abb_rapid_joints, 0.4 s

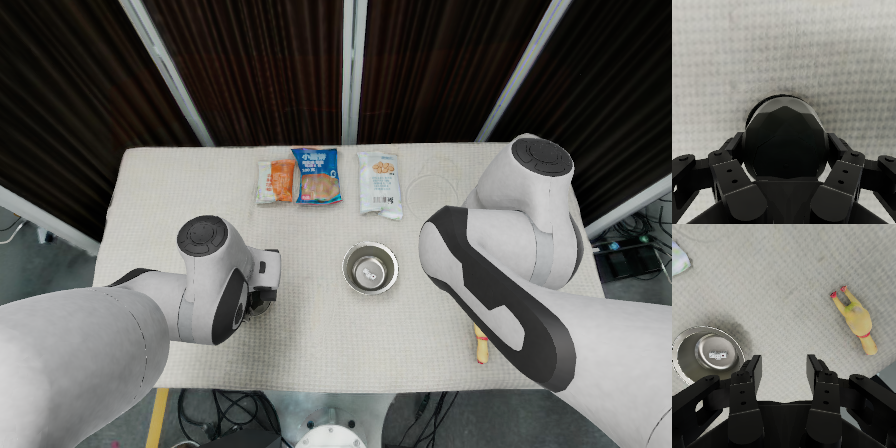R joints -7 -3 15 -138 5 131 -7, 461 -177 186, -8 4 -100, -55 -84 1, 41. L joints -34 3 29 -158 -5 159 39, 388 222 64, -1 -1 -100, -100 -9 1, 68. Camera 208 24 882, 41 3 -91, 10 -99 1
T_ROB_R: MoveAbsJ [-7.4,-3.2,15.4,-137.9,4.7,130.8,-7.0], vmax, fine, tool0;
T_ROB_R: g_MoveTo 40.7;
T_ROB_L: MoveAbsJ [-34.3,2.5,29.3,-157.8,-4.9,159.4,39.4], vmax, fine, tool0;
T_ROB_L: g_MoveTo 67.9;

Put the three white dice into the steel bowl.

T_ROB_R: g_MoveTo 40.5;
T_ROB_L: MoveAbsJ [-34.3,3.9,29.1,-157.2,-5.1,160.3,39.4], vmax, fine, tool0;
T_ROB_L: g_MoveTo 27.8;
